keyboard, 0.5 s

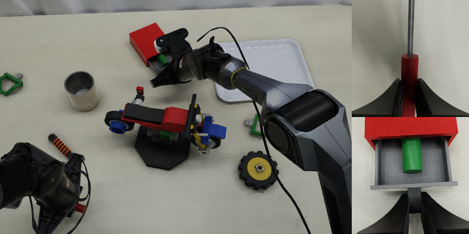R 19 713 513, -28 84 46, 85 0 52, 12. L -188 682 161, 0 100 0, 27 0 96, 14. Camera 737, 3 88 47, 100 -4 0

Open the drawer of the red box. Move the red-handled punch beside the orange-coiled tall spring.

R> d18 s29 x12 L> a27 w48 e13 x14
